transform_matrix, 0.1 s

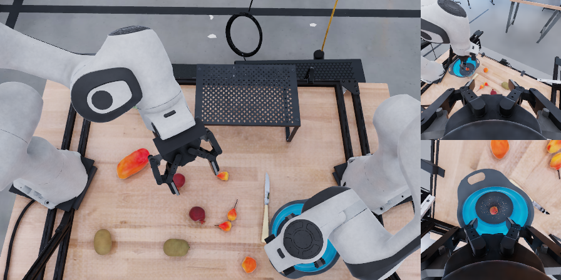R -174 -246 94, 11 -26 -96, 87 49 -3, 70. L -86 36 336, -56 -32 -76, -49 87 0, 84. Camera -284 -5 1027, 39 2 -92, 2 -100 -1
right matrix: -0.483 0.869 0.110 -0.174 0.830 0.494 -0.259 -0.246 -0.279 -0.033 -0.960 0.094; gripper: 0.070
left matrix: -0.666 -0.491 -0.562 -0.086 -0.373 0.871 -0.320 0.036 0.646 -0.004 -0.763 0.336; gripper: 0.084

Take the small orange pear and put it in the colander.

right matrix: -0.471 0.874 0.122 -0.172 0.841 0.487 -0.236 -0.233 -0.266 -0.008 -0.964 0.152; gripper: 0.085
left matrix: -0.666 -0.490 -0.562 -0.086 -0.372 0.871 -0.319 0.036 0.647 -0.003 -0.763 0.336; gripper: 0.085
